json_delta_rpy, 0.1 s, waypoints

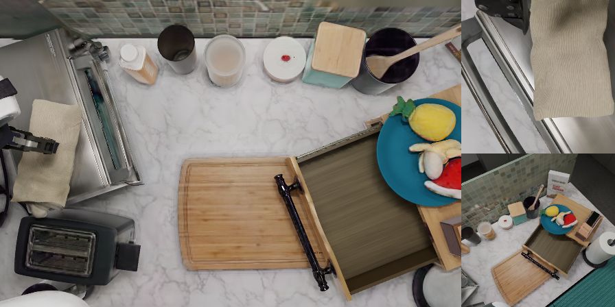R 560 423 316, -1 -1 -100, 26 97 -1, 87. Camera 503 34 1070, 5 1 -100, 0 -100 -1

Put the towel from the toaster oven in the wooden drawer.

{"arm": {"position": {"x": 0.0, "y": 0.9, "z": -57.2}, "rotation": {"roll": 0.7, "pitch": -0.7, "yaw": 0.7}}}
